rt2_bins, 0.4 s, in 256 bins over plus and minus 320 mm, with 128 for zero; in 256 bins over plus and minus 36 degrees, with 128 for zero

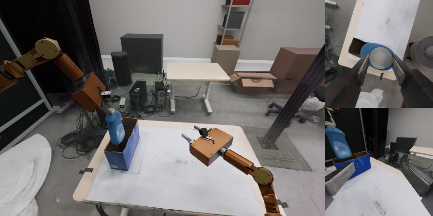R 802 -131 272, 78 61 -14, 62 -79 -1, 72. L 843 220 360, 8 -41 -91, -98 -18 0, 30. Base. Camera 367 -1 726, 80 -1 -60, -1 -100 1

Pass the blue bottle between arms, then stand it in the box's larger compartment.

0 128 128 128 128 128 128 36 128 127 120 128 128 128 255 128 128 128
